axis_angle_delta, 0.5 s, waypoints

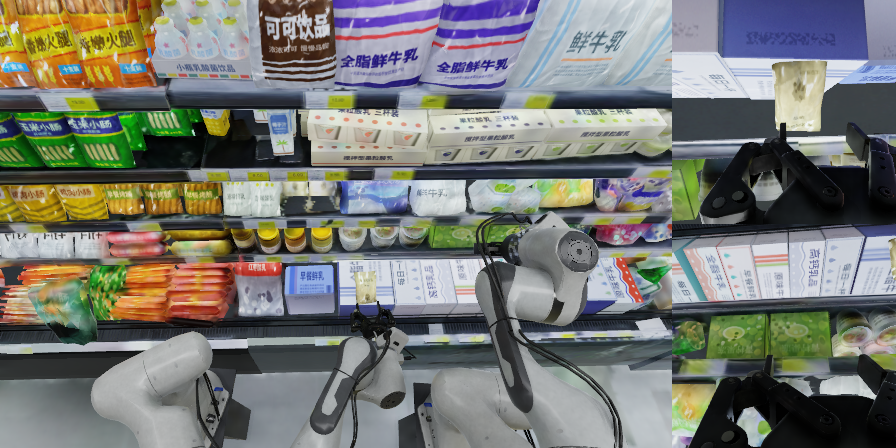R 350 -425 605, 48 -1 -88, -3 100 -2, 87. L 299 -123 260, 88 17 -45, -17 98 3, 65. Camera -134 -28 1462, 52 2 -85, 7 -100 2

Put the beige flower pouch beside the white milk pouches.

left position: 1.0 -0.7 -4.3; rotation: -0.44 -0.85 0.29 2.2; gripper: 6.5
